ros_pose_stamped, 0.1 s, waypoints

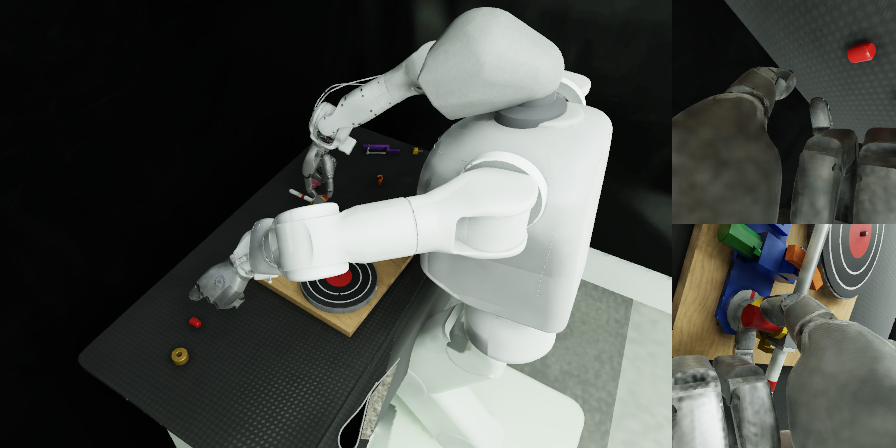R 488 -83 102, -61 30 -73, -74 9 66, 13, tips -39 -86 193, -37 -105 192, -21 -77 97, -3 -80 91, 17 -87 79. L 548 356 120, 50 -18 -85, 2 98 -20, 23, tips -43 85 194, -41 113 193, -20 80 101, 0 82 92, 19 85 84. Camera -75 837 1086, 35 -61 -71, -86 -51 1
right_pose: {position: {x: 0.4878, y: -0.0828, z: 0.1020}, orientation: {x: 0.588, y: -0.720, z: -0.335, w: 0.153}}
right_gripper: {position: 0.0132}
right_thumb: {thumb_x: -0.0393, thumb_y: -0.0857, thumb_z: 0.1925}
right_index: {index_x: -0.0366, index_y: -0.1049, index_z: 0.1922}
right_middle: {middle_x: -0.0214, middle_y: -0.0766, middle_z: 0.0970}
right_ring: {ring_x: -0.0030, ring_y: -0.0801, ring_z: 0.0912}
right_little: {little_x: 0.0171, little_y: -0.0867, little_z: 0.0793}
left_pose: {position: {x: 0.5482, y: 0.3559, z: 0.1196}, orientation: {x: -0.016, y: 0.961, z: -0.100, w: 0.258}}
left_gripper: {position: 0.0225}
left_thumb: {thumb_x: -0.0429, thumb_y: 0.0846, thumb_z: 0.1938}
left_index: {index_x: -0.0409, index_y: 0.1127, index_z: 0.1931}
left_middle: {middle_x: -0.0203, middle_y: 0.0797, middle_z: 0.1005}
left_ring: {ring_x: 0.0000, ring_y: 0.0818, ring_z: 0.0915}
left_little: {little_x: 0.0189, little_y: 0.0855, little_z: 0.0839}

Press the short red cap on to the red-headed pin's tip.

right_pose: {position: {x: 0.4876, y: -0.0834, z: 0.1018}, orientation: {x: 0.590, y: -0.717, z: -0.336, w: 0.158}}
right_gripper: {position: 0.0000}
right_thumb: {thumb_x: -0.0394, thumb_y: -0.0856, thumb_z: 0.1926}
right_index: {index_x: -0.0367, index_y: -0.1050, index_z: 0.1923}
left_pose: {position: {x: 0.5535, y: 0.3764, z: 0.1046}, orientation: {x: -0.119, y: 0.954, z: -0.093, w: 0.258}}
left_gripper: {position: 0.0255}
left_thumb: {thumb_x: -0.0426, thumb_y: 0.0852, thumb_z: 0.1934}
left_index: {index_x: -0.0407, index_y: 0.1120, index_z: 0.1928}
